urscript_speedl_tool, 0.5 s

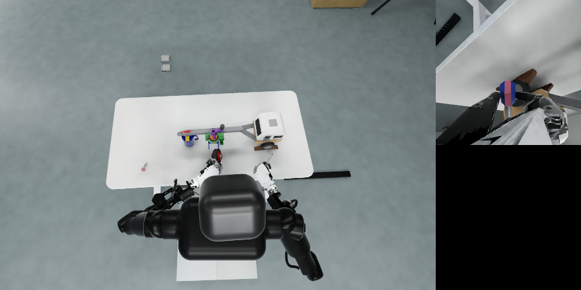R 254 1105 278, 22 78 58, -82 -18 55, 20, tips -17 121 198, -18 161 214, -29 117 165, -49 121 160, -70 124 156. L 4 1081 303, 29 59 75, 93 -37 -7, 23, tips 19 108 206, 21 162 209, 30 114 158, 51 119 153, 72 125 149. Camera 1207, 1 94 35, 100 -1 0

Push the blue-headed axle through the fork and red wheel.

speedl(in_tool([-0.036, 0.032, -0.046, -0.45, -0.30, -0.45]), a=5) # right
rq_move(255) # right
set_thumb([0.000, 0.000, 0.000]) # right
set_index([0.000, 0.000, 0.000]) # right
set_middle([0.000, 0.000, 0.000]) # right
set_ring([0.000, 0.000, 0.000]) # right
set_little([0.000, 0.000, 0.000]) # right
speedl(in_tool([-0.025, -0.037, 0.055, 0.39, -0.16, 0.04]), a=5) # left
rq_move(255) # left
set_thumb([0.000, 0.000, 0.000]) # left
set_index([0.000, 0.000, 0.000]) # left
set_middle([0.000, 0.000, 0.000]) # left
set_ring([0.000, 0.000, 0.000]) # left
set_little([0.000, 0.000, 0.000]) # left
